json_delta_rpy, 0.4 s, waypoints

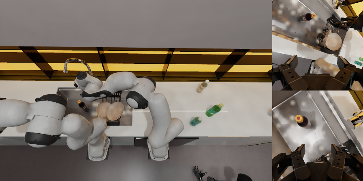R 378 364 146, 11 17 -98, 85 -53 0, 58. L 119 637 346, 27 -56 -79, 35 -70 62, 85. Camera -176 -41 1195, 49 -2 -87, 0 -100 2

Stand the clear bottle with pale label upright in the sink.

{"right": {"position": {"x": 5.9, "y": -117.1, "z": 39.6}, "rotation": {"roll": 0.1, "pitch": 0.3, "yaw": -13.5}, "grip": 0.79}, "left": {"position": {"x": 0.4, "y": 0.0, "z": 0.1}}}
